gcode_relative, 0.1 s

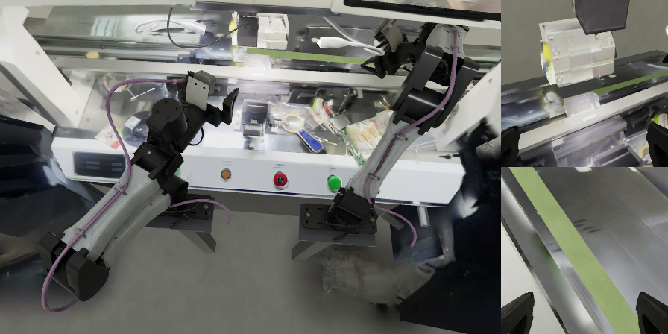R 477 -312 155, 46 58 -67, 82 -57 7, 70. L 245 116 267, 91 -41 -3, -41 -91 -3, 90. Camera -204 0 826, 39 3 -92, 9 -100 0

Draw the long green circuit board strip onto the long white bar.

T1 G91 G1 X10.7 Y15.1 Z-3.3 A-1.3 B0.5 C4.9 S65.8
T2 G91 G1 X4.5 Y-17.9 Z6.5 A-0.2 B-1.8 C-0.3 S89.6
